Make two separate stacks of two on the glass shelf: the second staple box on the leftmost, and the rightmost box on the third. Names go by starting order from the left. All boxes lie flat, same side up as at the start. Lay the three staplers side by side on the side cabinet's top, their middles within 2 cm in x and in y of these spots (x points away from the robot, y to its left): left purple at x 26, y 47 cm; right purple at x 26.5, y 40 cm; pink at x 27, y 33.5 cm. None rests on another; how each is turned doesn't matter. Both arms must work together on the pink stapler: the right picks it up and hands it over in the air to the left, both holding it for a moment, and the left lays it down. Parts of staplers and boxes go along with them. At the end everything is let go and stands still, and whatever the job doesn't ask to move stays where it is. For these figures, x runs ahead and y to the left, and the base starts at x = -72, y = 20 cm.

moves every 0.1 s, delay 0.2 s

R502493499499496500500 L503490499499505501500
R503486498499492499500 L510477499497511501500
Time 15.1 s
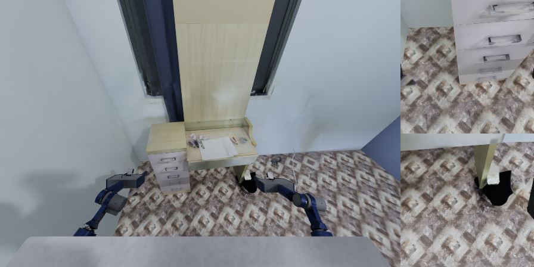C541 R597688366499569572600499503086e602634237 L407683368499566575600499501087e400635238 E500541

R506476497499487498500 L517461497495517501500
R507468495498484499500 L523449495494521501500
R507457493497482499500 L531440495493521502500
R505451491496481498500 L537438494492518502500
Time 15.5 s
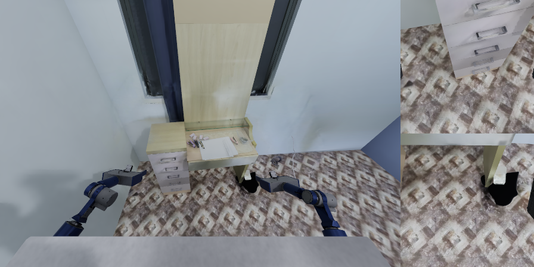C541 R599681364489572569599499517086e614632239 L410672366511571570599501483087e389632244 E500541

R501446492497483498500 L543436495493513502500
R498445492496487498500 L546439494493509502500
R492446491496492498500 L551442495494505502500
R489446493497496498500 L553443496494501502500
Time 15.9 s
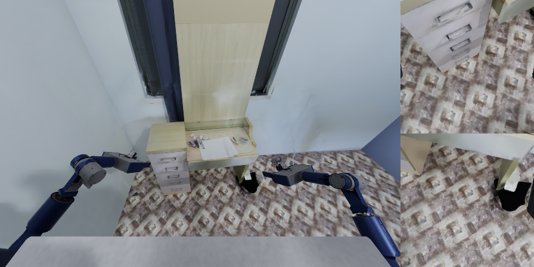C541 R600660360474576560592500540086e634623247 L425647364523579557592501462087e381623266 E500541

R484448493497500499500 L554446495494498501500
R480448493496503499500 L556447495495496502500
R477453493497506498500 L556451495495493503500
R476454494497509498500 L560450495495491502500
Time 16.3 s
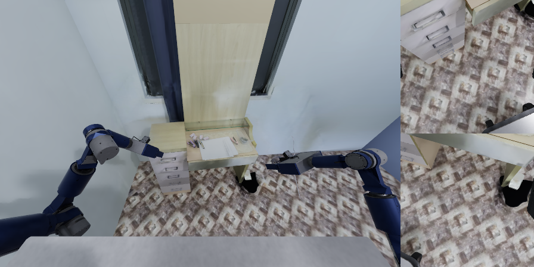C541 R594638357473580554590501543086e639616261 L448625362521585549593498463087e398612291 E500541

R476460495498510498500 L558453495496490502500
R479466497499510499500 L554458496497489502500
R481474496499508499500 L547465495497491502500
R484479497499507499500 L538471495498493501500
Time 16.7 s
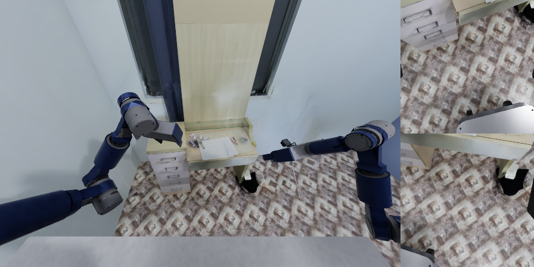C541 R585620354483583554596501529086e632609281 L471607361511589544598498479087e425595305 E500541

R489485499499505499500 L526479496499495501500
R492490499500503499500 L518486497499497501500
R497496499 L509492498
L503496498
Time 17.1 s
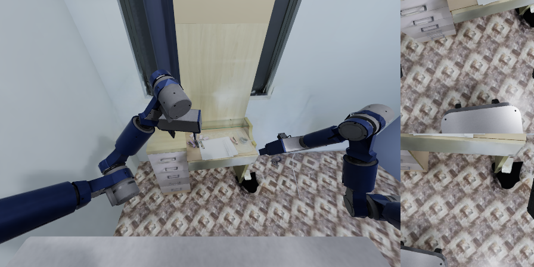C541 R579612353489584553598500519086e623604292 L485597360505591541599499489087e441582306 E500541

L501498498
L501498498
L501498499
L501498499
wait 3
B505500501
B510500501
B515500501
B518500500
